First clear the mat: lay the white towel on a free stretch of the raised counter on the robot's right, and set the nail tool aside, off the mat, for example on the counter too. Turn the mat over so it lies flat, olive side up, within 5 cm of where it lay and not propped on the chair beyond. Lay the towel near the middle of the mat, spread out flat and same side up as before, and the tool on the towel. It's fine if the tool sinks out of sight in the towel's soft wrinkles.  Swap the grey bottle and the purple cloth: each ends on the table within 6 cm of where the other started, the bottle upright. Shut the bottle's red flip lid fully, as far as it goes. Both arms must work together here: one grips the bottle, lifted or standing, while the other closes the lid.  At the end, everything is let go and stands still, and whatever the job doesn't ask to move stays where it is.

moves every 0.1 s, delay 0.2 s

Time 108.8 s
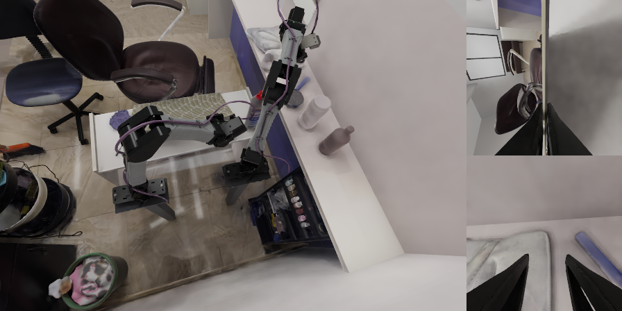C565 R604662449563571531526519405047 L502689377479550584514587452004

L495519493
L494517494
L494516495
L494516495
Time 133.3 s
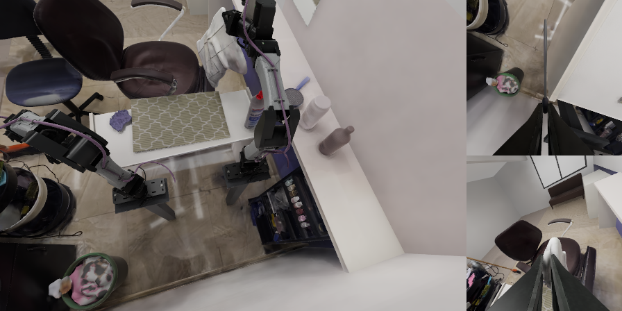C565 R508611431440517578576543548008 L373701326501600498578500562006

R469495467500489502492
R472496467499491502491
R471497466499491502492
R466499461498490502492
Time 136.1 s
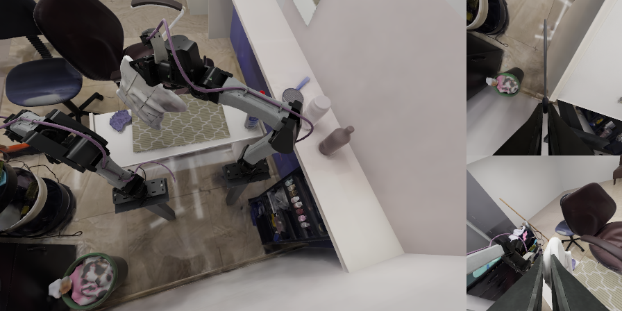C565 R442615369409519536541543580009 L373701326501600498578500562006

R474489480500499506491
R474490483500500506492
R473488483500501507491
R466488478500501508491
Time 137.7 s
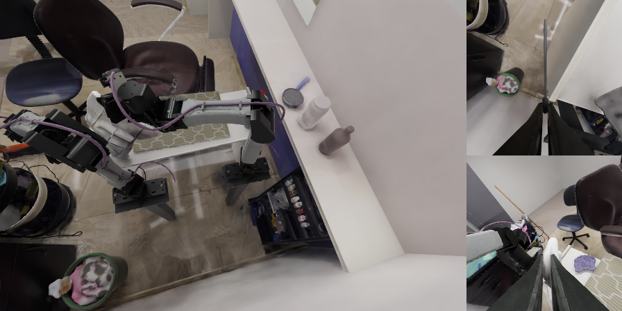C565 R418633351410521539544540581009 L373701326501600498578500562006

R533500521501505503491
R533503522501505502491
R533503523502506501491
R531503521502505501491
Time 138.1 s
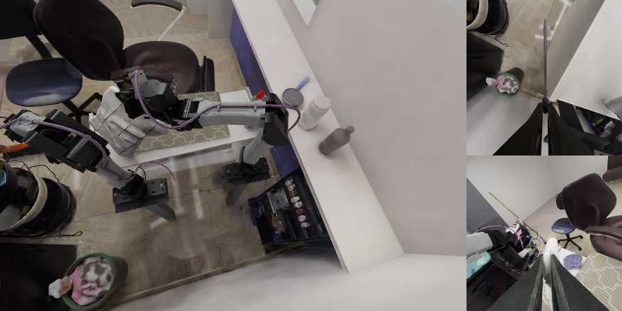C565 R430634358413519545549540577009 L373701326501600498578500562006

R530506521502505500491
R529509522501506500491
R530513523501507499491
R521509515501504500491
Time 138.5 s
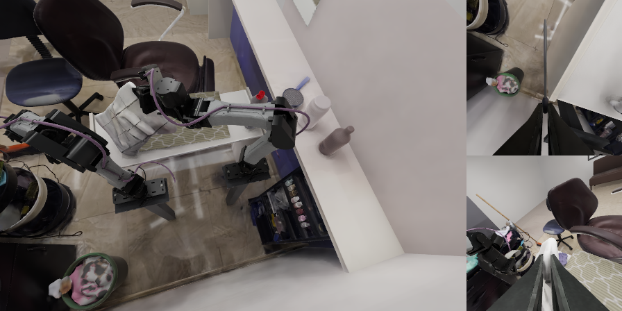C565 R438637365417520552556538574009 L373701326501600498578500562006

R521510515501504500491
R521513517501505499491
R526518522501507498491
R521513517501506499491
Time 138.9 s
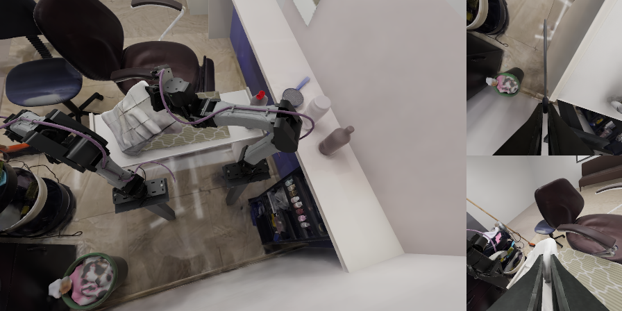C565 R447644374423523559564535569009 L373701326501600498578500562006

R520514516500505499491
R519513516500505499492
R520514516500505499492
R518513513501504499491
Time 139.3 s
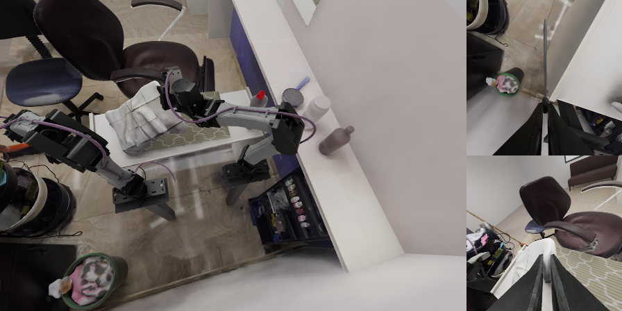C565 R453650380429527565570533563009 L373701326501600498578500562006

R513508508501502500491
R510504506501501501492
R508502505501501501491
R507502504
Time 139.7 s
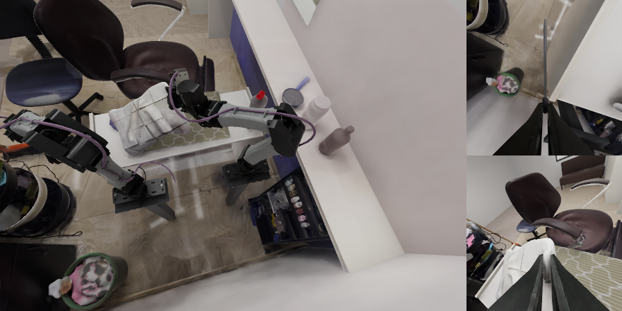C565 R459657386435530570576530558009 L373701326501600498578500562006

R506502502
R506502502500500501492
R504502501
R504502501500499501492
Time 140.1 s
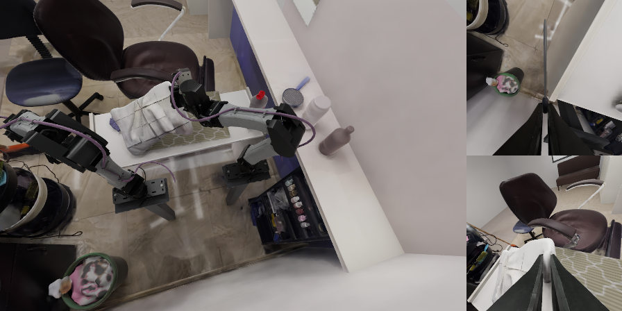C565 R462659389438531572578529555009 L373701326501600498578500562006

R504503501
R502502499
R500500497
R499499496
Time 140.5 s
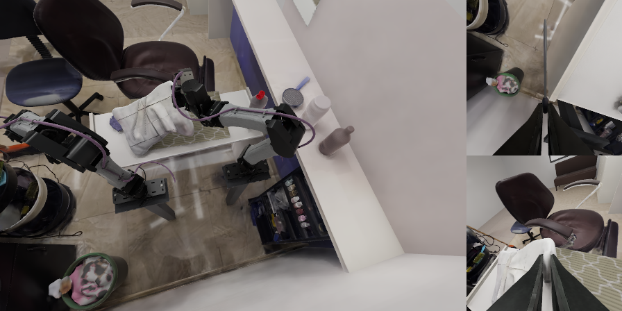C565 R463660390439531573579529554009 L373701326501600498578500562006

R499498496
R499498496
R499498497
R500497498
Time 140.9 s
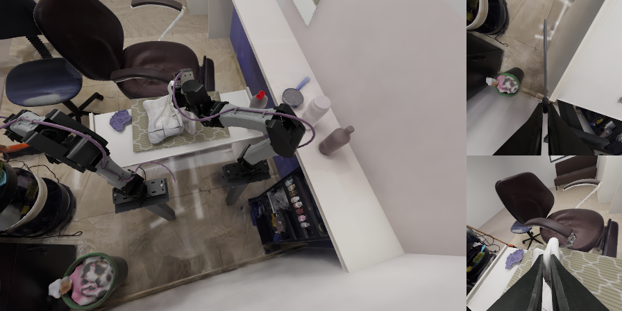C565 R463661390439531573579529554009 L373701326501600498578500562006

R500497498
R500498499
hold
hold
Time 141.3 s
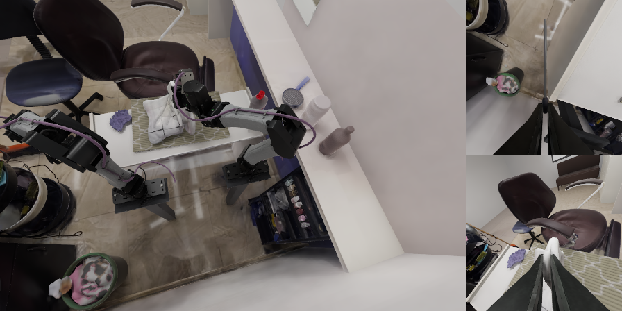C565 R463660390437530572578530556009 L373701326501600498578500562006

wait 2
R506510506499503498491
R512520512498505496492
R518530519497507494492
R519536522496507493492
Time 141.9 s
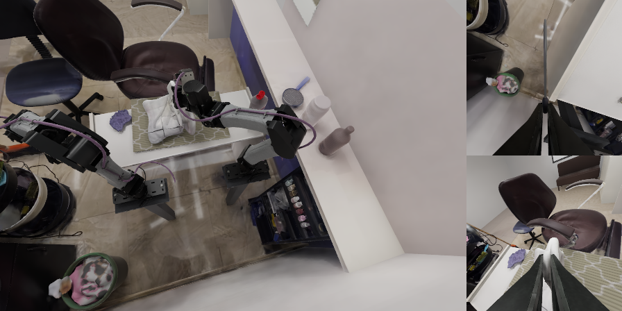C565 R463660390437530572577530556008 L373701326501600498578500562006

R518538522496507492492
R517539521495506492492
R517540520495506492492
R518541520495506492492
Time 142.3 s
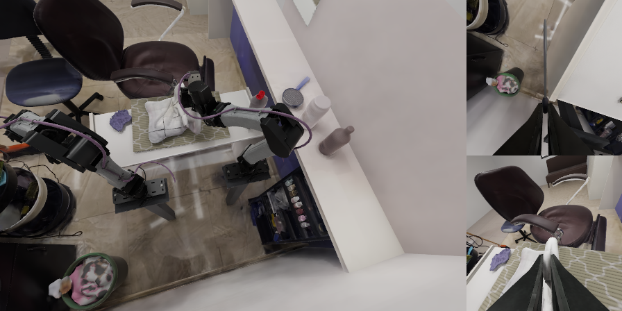C565 R471670397446536576584526547008 L373701326501600498578500562006

R518543519494505491492
R518545518493505491492
R515539516493504492492
R515538516493504492492
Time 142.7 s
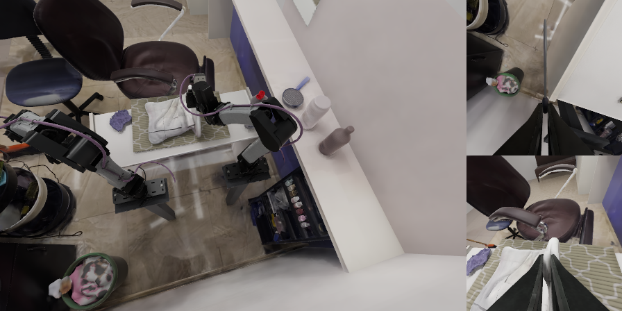C565 R478681404456543578590522539008 L373701326501600498578500562006

R516539516492504491492
R513536513492503492492
R513537513491503491492
R512538515490503491492
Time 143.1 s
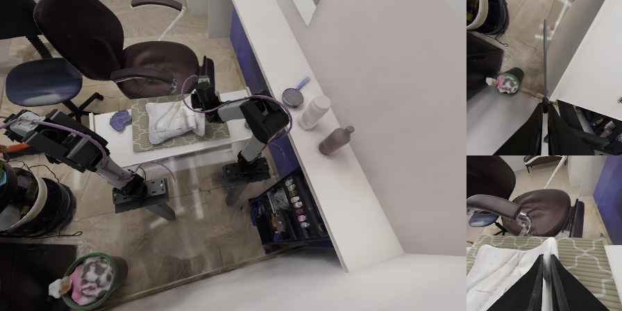C565 R484692410464551578593517532008 L373701326501600498578500562006

R508532513491502492492
R507533510491501492492
R507532508491501492492
R507534509490501490492
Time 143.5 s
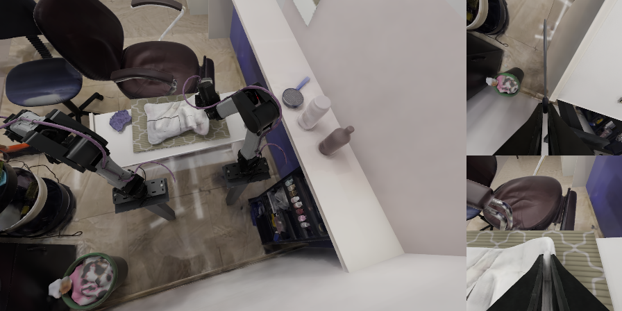C565 R489701414471559576596512527008 L373701326501600498578500562006

R507535508490501489492
R507533506490501489492
R507532505491501490492
R506524502493502492492
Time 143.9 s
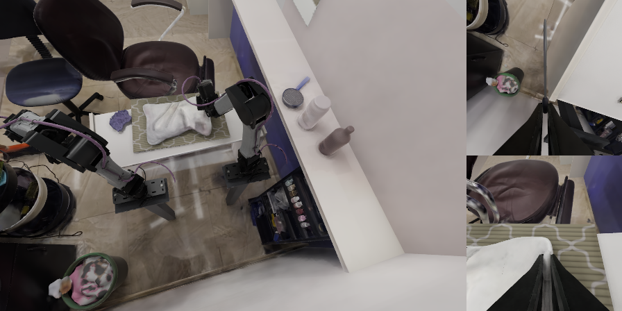C565 R491709417477566571597507525008 L373701326501600498578500562006

R506517501495502494492
R506510500496502495492 L507500505500502500495
R505509500496502496492 L514500509500504500495
R505510500496502496527 L527500516500507500495
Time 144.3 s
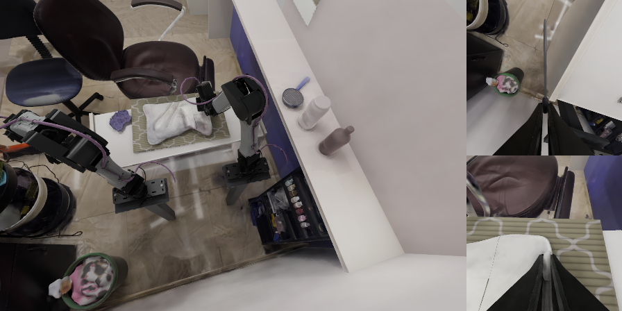C565 R491715418480570568597503525008 L373701326501600498578500562006

R505509500497502496527 L535499522500509501495
R505509499497502496521 L528499517500506501495
R505508497497501497500 L528500516500505500495
R504507497498501497500 L530501517500505499495
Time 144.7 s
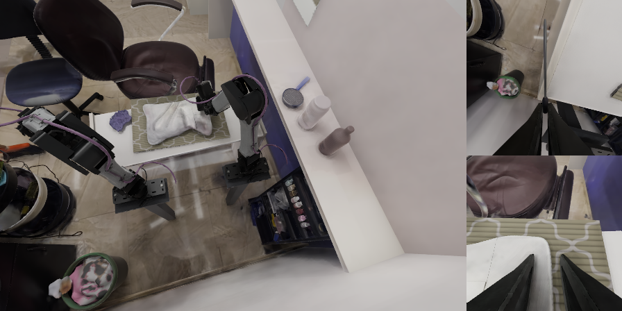C565 R491715419481571568597502524034 L381700331501600498584500554006

R504507496498500498500 L528501515499505499495
R504495497 L531500517500506499495
R503482498 L534500518499506499495
R503480499 L531501513499504499495
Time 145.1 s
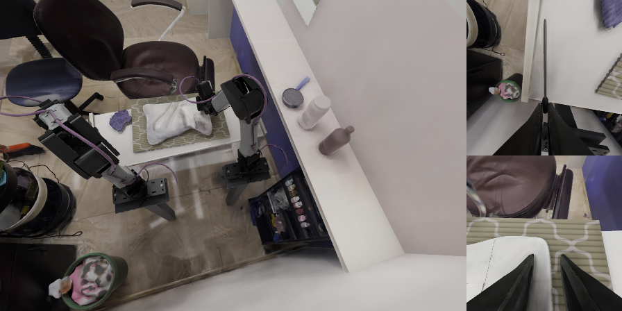C565 R492716419482572567597501524034 L389700337500600498589501546006

R502466500 L530501513499504499495
R500453504503500501500 L528501511499503499495
R497441507505499503500 L530501513499504499495
R497450507506499504500 L523501509499503499495
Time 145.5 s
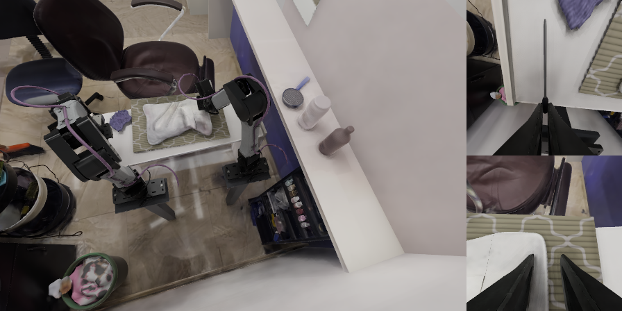C565 R493713418486576564597499524034 L398700342499600499593501537006

R498452505507499503500 L523501508499502499495
R500454502506498503500 L525501509499503499495
R499445503508498503500 L530501513498505499495
R497449506509498505500 L522501508498503499495
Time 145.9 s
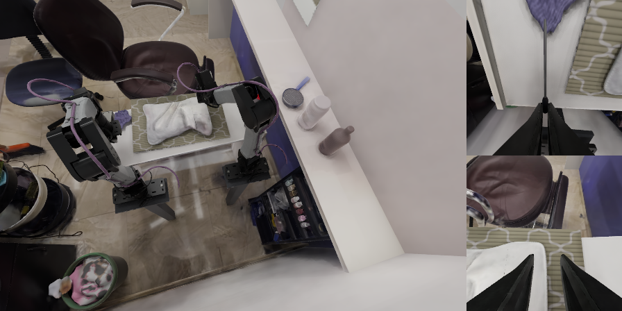C565 R493702419485574566597499523034 L405700347499600499595501531006

R496446507510498505500 L521500509498502499495
R498448505509497504500 L523500511498502499495
R499441504510497504500 L529500515498505499495
R498448505509498505500 L521499513499503499495
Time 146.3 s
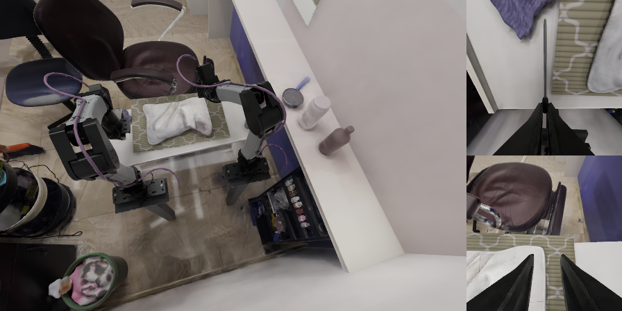C565 R493691420484571569597499524034 L413700350499600499597501523006

R498445504510498505500 L519498514500502500495
R499446504509497505500 L521498516500503500495
R500440503510497505500 L527499520500505500495
R499447503510497505500 L520499516500503500495
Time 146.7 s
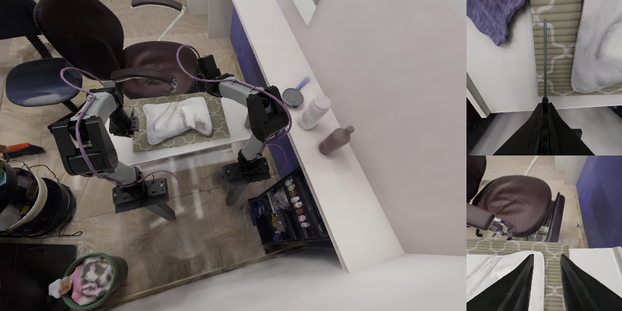C565 R494679421482567572597499525034 L420701354499600498599501516006

R502446502510497506500 L519499516500503500495
R506447502510496505500 L522498518500503499495
R510441502510496506500 L528498522500505499495
R504447501510496506500 L521499517500504499495
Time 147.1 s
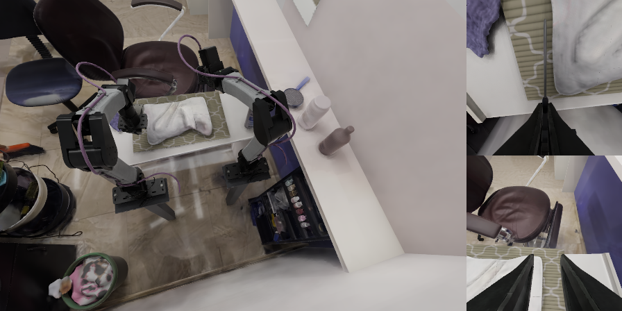C565 R495668422481563575597498526034 L427701358499600497600501509006

R508448501510495506494 L521499515500503500495
R515452501509494505494 L523500516500504500495
R522450502509494505500 L529499521500506500495
R514454500509495506500 L522500516500504500495
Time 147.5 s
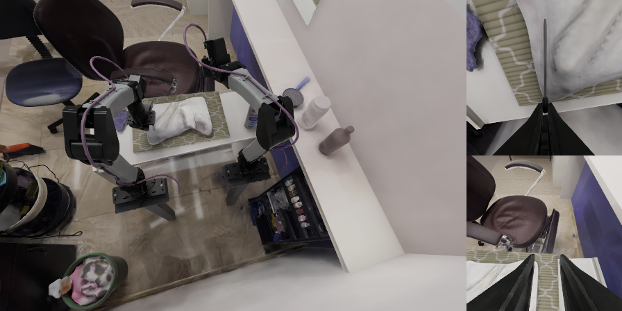C565 R500658424480559578597498525031 L434700363499600497600501502006

R514456498510493506493 L521500515500503499495
R518461499509493505493 L523500515500504499495
R528460501509493505500 L528499520500506499495
R519463500509494505500 L523500515499504500495
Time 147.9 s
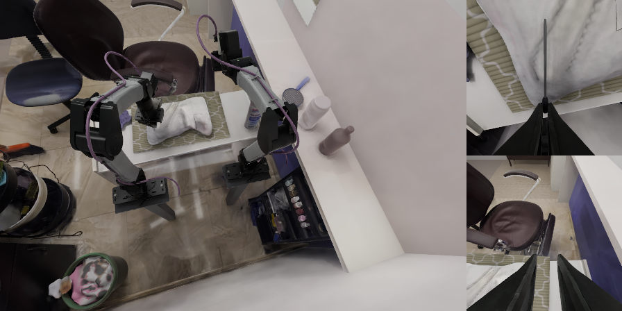C565 R509651425480557580597499525025 L441701367499600498600501495006

R516461498510492505493 L522500513499504500495
R517462498510491504493 L521501511498503500495
R527460500511492504495 L525501514498505500495
R518462499511493504500 L520501510498504500495
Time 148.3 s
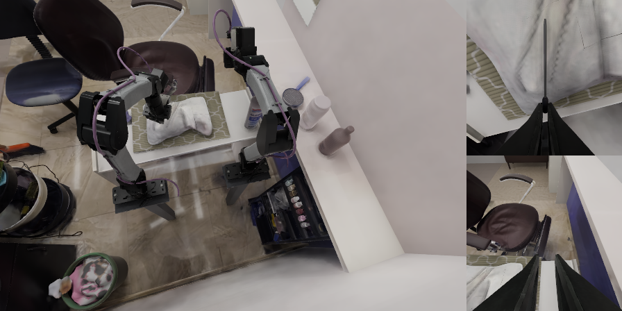C565 R520647427479555581597500525018 L448700372499600499599501488006

R515462498511491504493 L516501507
R515461498511490503493 L513501505498502500495
R526458500512491503500 L514501506
R516464499511492502500 L512501504
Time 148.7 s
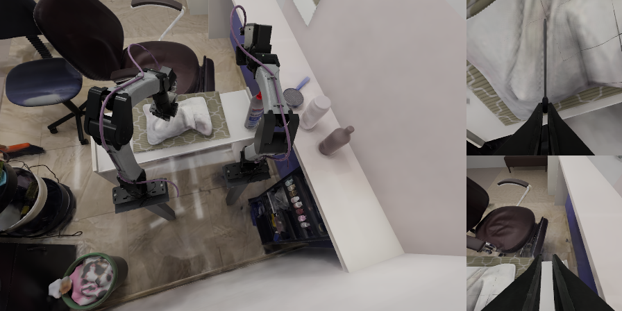C565 R531643429478553582597502524011 L454700376499600499598501482006

R512468499510491502500 L508501502
R509473500508490502500 L505501500
R514473502508491502500 L504501500
R514473502508492502500 L504502499
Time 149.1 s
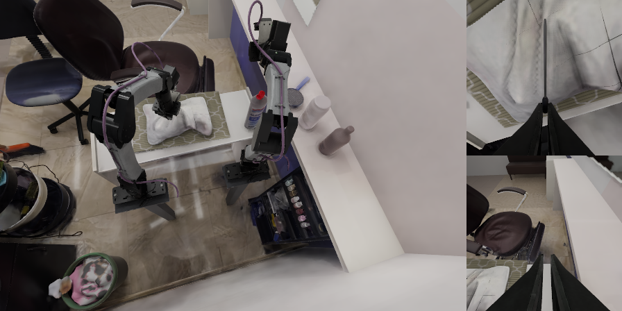C565 R541637429477549584597502525009 L456700378499600499598501480006

R506475500508491501500 L504502499
R501476499508491501491 L504502499
R499477498508492501491 L503501500
R499477498508493501500
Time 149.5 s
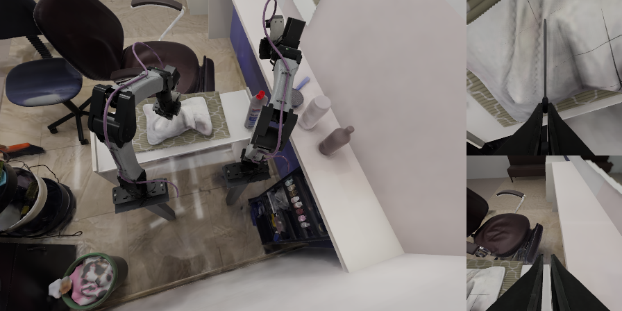C565 R549634431476547585597503526005 L456701377498600498598501481006

R499478499508494501500
R499478500508494500500
R499478500508494500500
R500478499507494500500
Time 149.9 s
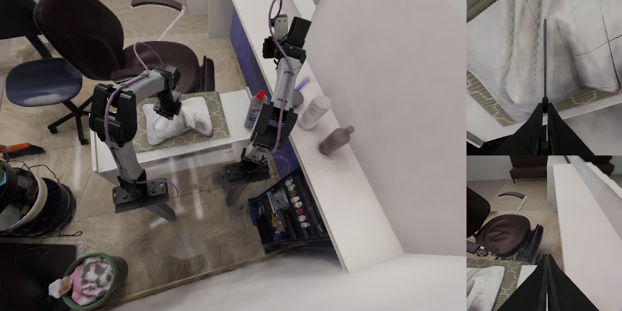C565 R552633431474546585596504527000 L457701378498600498598501482006

R497479499507494500500
R494480498507494500500
R491482498507494500500
R492483498507495500500
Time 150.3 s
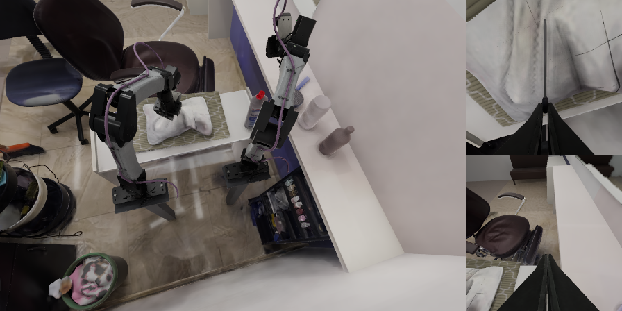C565 R554632431474546585596504528000 L457701377498600498598501482006

R492483498507495500500
R492483498507495500500
R494483498506496500500
R496485499506497499500
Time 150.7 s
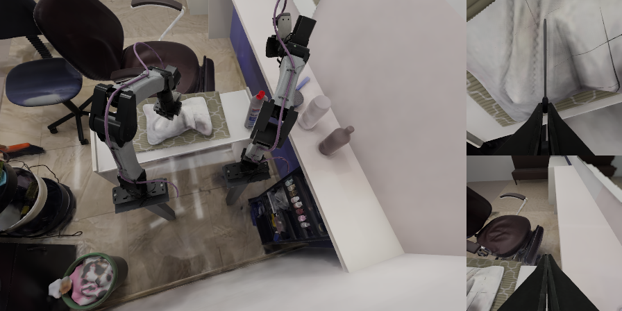C565 R554631431472545585596504529000 L457701377498600498598501482006

R498486499505499499500
R499490499504500499500
R500493498
R500496499
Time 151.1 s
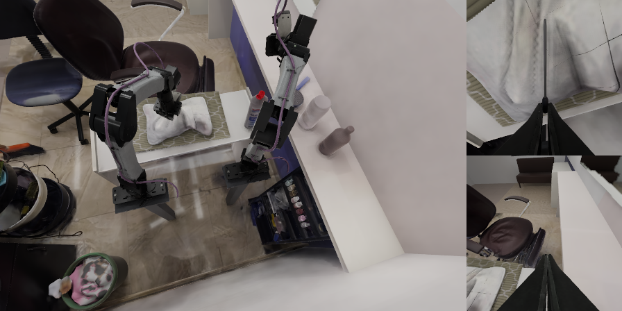C565 R552629431469542585594504533000 L457701377498600498598501482006

hold
R501502501
R501503501
R501503501
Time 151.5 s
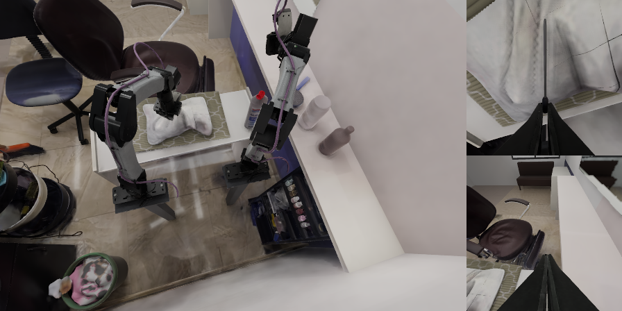C565 R552627431469540586594502533000 L457701378499600498598501482006

R501503501
R501503501
R501503501
R501503501
R501503501
R501502500
R501502500 L497509498
R501502500 L494518497
R500502500 L493526496
R500502500 L493529495
R500502500 L494527499
L496525501
R500502500 L497523502
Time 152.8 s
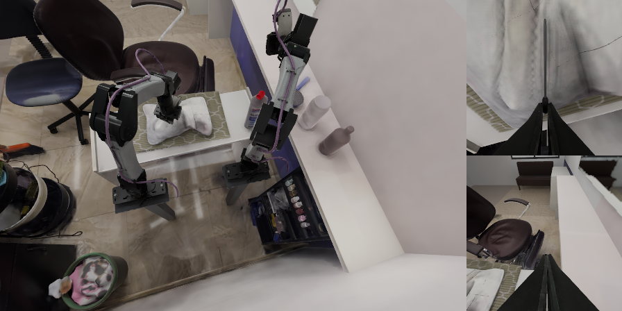C565 R552627431470540587595502532000 L456707376498600496598501481006

L497522501
L497516501501501500517
L497510500501501500517
L497506499501500500513
